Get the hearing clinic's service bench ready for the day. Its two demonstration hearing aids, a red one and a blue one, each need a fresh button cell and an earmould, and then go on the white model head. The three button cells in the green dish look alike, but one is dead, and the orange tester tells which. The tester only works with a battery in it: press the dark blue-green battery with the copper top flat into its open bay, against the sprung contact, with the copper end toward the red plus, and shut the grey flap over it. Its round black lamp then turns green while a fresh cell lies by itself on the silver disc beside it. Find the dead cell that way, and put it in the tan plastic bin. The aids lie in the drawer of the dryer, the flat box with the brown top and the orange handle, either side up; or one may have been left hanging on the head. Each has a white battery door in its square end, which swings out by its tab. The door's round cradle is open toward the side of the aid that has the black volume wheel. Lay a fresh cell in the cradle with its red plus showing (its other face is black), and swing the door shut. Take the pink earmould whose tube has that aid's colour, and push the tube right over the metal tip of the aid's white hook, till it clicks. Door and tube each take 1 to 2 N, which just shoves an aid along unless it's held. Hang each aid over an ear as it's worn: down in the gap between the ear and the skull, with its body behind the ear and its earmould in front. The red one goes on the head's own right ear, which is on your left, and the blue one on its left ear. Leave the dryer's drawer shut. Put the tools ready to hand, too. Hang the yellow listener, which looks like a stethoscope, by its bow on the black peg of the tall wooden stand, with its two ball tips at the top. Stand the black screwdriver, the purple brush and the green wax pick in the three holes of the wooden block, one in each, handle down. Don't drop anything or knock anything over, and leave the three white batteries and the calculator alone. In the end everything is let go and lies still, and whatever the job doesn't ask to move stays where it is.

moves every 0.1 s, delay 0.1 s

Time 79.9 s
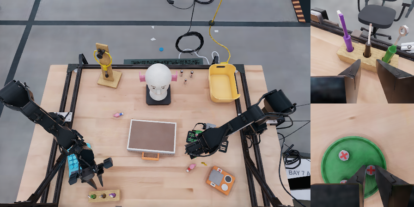C566 R555757314509596525596498472014 L438739261533561428409500459022

hold
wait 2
R501486497
R502471494
R505471482500493500490
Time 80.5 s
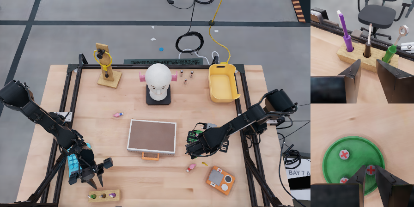C566 R555754314509596525596498472014 L438739261533561428409500459022

R508480472500487501490
R509488472500487500490
R509490472500487500490
R510491469500487500490
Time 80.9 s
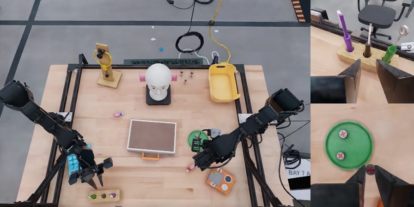C566 R558746303505596527599498489014 L438739261533561428409500459022

R511492468500487500490
R510494468499487500490
R510495467500486500490
R510497469500487500490
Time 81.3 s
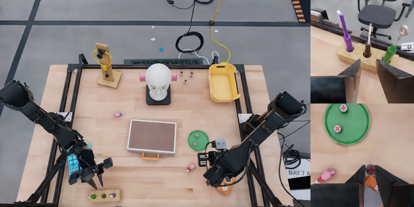C566 R562743290499596526600498508015 L438739261533561428409500459022

R510498468500487501490
R510500467500486500490
R510501469500487500490
R509503470500487500490
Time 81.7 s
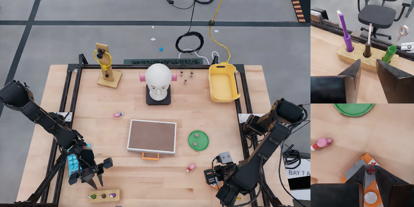C566 R566743277494596526596498526015 L438739261533561428409500459022

R510504470500487500490
R508503473499488500490
R506503481499492500490
R503506486500495501490
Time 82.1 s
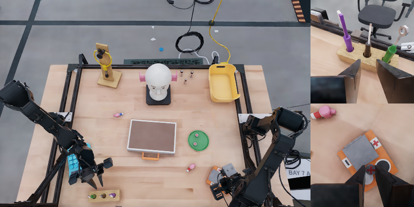C566 R570745267491596525591498541015 L438739261533561428409500459022

R503509490500496501490
R502509491500496500490
R502507493
R501506494500498500490
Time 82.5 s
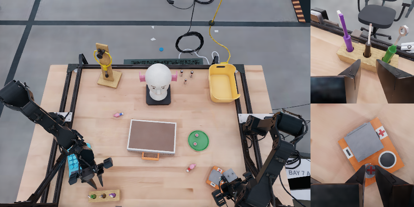C566 R570748264489596525589498545015 L438739261533561428409500459022

R501504495
R501503496499498500490
R501503496
R501504498
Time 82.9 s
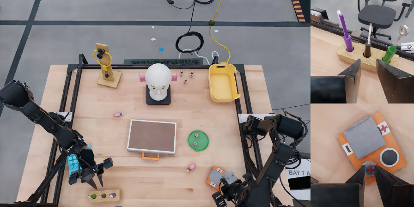C566 R571750263489596524588498547015 L438739261533561428409500459022

R500505499
R500504500
R500502500500500500514
R500500499500500500513
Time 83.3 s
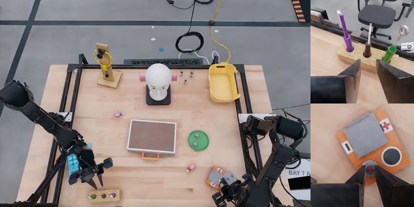C566 R571751262489597524588499548015 L438739261533561428409500459022

R500500500500500500511
hold
hold
hold
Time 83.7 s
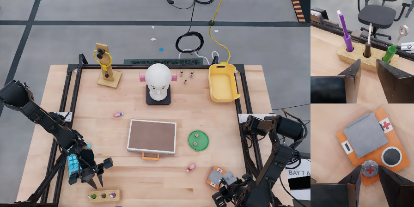C566 R571751262489596524588498548026 L438739261533561428409500459022

hold
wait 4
R500500499500500500473
R500500500500500500473
R500500500500500500485
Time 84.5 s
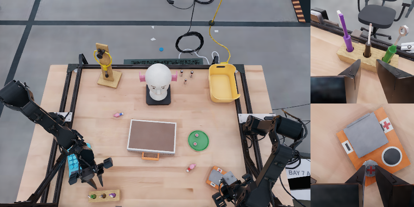C566 R571751262489596524588499548014 L438739261533561428409500459022

R500500500500500500486
R500500500500500500486
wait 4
R500487505500499499490
R501473509
R502475521500496496490
R503483531500493493490
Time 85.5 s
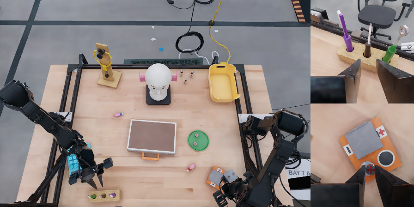C566 R571743266490597524587497549014 L438739261533561428409500459022

R503489533500493492490
R504490531499493493490
R504491534498493493490
R504491536498492493490
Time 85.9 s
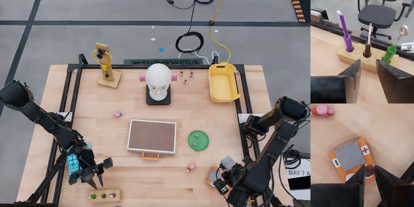C566 R573739279498598521581489558014 L438739261533561428409500459022

R503494523499495495490
R503495522498495496490
R503494529496494496490
R503493535496492495490
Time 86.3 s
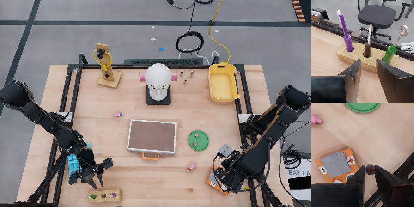C566 R574737290503599517575487565014 L438739261533561428409500459022

R504493535496491496490
R504493536496491497490
R504493536495492497490
R502496523497495498490
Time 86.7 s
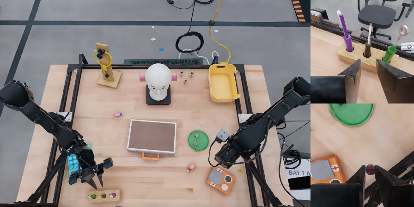C566 R575733304506599511567488574014 L438739261533561428409500459022

R503497523497495499490
R503496529495493500490
R504495536495491499490
R503497523497494499490
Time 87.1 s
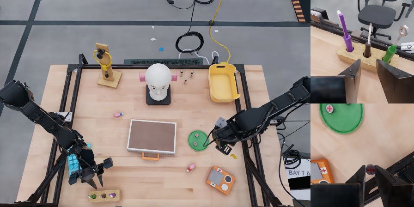C566 R576732315507600506559491580014 L438739261533561428409500459022

R502498523497494501490
R503498530496493502490
R504497536495491502490
R504498536495491502490
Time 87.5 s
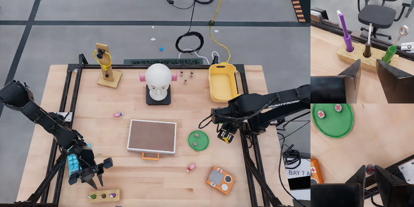C566 R577731326504600501552497585014 L438739261533561428409500459022

R504499536496491503490
R504499536497491504490
R503499523498494503490
R502500524499494503490
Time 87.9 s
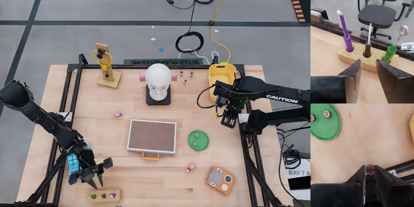C566 R579730339500600496542504591014 L438739261533561428409500459022

R502501530499493504490
R503501536498491505490
R503501535499491506490
R503502536500491506490
